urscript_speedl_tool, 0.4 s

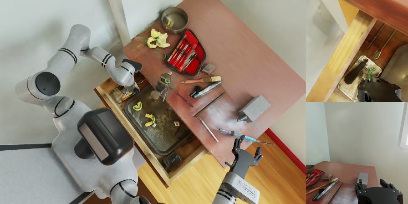R 352 663 -16, 59 26 76, 80 -3 -60, 64. L -122 981 276, -3 100 4, 94 4 -33, 20. Camera 842, 0 98 21, 100 0 0

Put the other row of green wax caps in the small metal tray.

speedl(in_tool([0.000, 0.000, 0.000, 0.00, 0.00, 0.00]), a=5) # right
rq_move(0) # right
speedl(in_tool([0.019, -0.002, -0.197, -0.08, 0.00, -0.31]), a=5) # left
rq_move(173) # left
